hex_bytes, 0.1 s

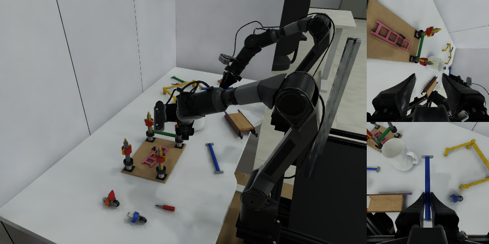R 175 534 1107, -54 82 -18, -21 8 97, 11. L 1 484 757, -6 66 75, 0 -75 66, 63. Camera 643, 0 55 84, 100 0 0

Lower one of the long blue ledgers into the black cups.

8457BD7F380D83A83CFFF7F78308108247FD8488EE
